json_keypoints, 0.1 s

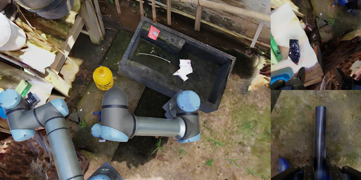R 274 105 39, 13 -12 -99, 65 76 0, 24. L 490 328 538, 4 18 -98, -100 1 -4, 64. Camera 23 51 1727, 17 -16 -97, -69 -72 0
{"right": {"points": [258.2, 118.8, 157.2, 259.4, 88.3, 39.1, 287.7, 121.8, 38.9]}, "left": {"points": [485.3, 306.7, 656.5, 448.4, 328.1, 536.7, 532.3, 327.5, 540.2]}}

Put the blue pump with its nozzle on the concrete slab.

{"right": {"points": [258.4, 118.8, 157.2, 249.8, 77.0, 39.2, 297.4, 133.1, 38.8]}, "left": {"points": [485.6, 306.7, 656.5, 448.4, 328.1, 536.8, 532.4, 327.5, 540.1]}}
